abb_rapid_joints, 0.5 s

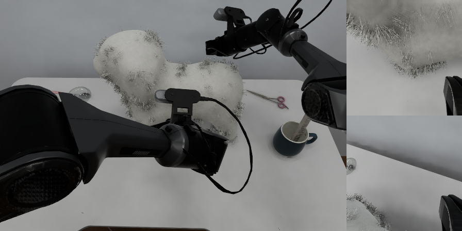R joints 10 151 -138 42 47 -32, 627 -89 230, 50 58 -64, 46 -81 -38, 0. L joints -61 124 -75 65 54 -106, 356 20 200, 65 18 -74, 7 -98 -17, 0. Camera -2 4 708, 62 2 -79, 2 -100 -1
T_ROB_R: MoveAbsJ [9.9,150.5,-137.7,42.2,46.6,-32.2], vmax, fine, tool0;
T_ROB_R: g_MoveTo 0.0;
T_ROB_L: MoveAbsJ [-61.2,124.0,-75.5,65.1,53.5,-105.9], vmax, fine, tool0;
T_ROB_L: g_MoveTo 0.0;

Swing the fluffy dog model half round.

T_ROB_R: MoveAbsJ [11.5,142.8,-125.0,34.3,47.8,-25.7], vmax, fine, tool0;
T_ROB_L: MoveAbsJ [-57.6,125.9,-78.1,66.2,51.4,-103.8], vmax, fine, tool0;
